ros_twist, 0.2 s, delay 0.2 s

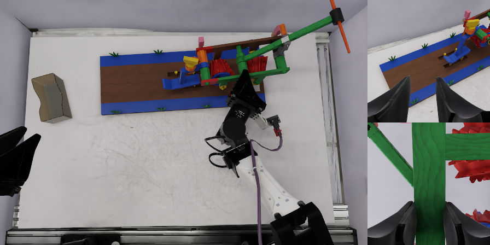R 529 -192 190, 86 -51 -2, -4 -3 -100, 28. L 340 264 444, 89 -44 -9, -43 -90 9, 23. Camera 310 -6 841, 13 -1 -99, 0 -100 1

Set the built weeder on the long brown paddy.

right_twist: {linear: {x: -0.001, y: 0.005, z: -0.033}, angular: {x: -0.02, y: 0.02, z: 0.00}}
right_gripper: {position: 0.000}
left_twist: {linear: {x: 0.000, y: 0.000, z: 0.000}, angular: {x: 0.00, y: 0.00, z: 0.00}}
left_gripper: {position: 0.024}
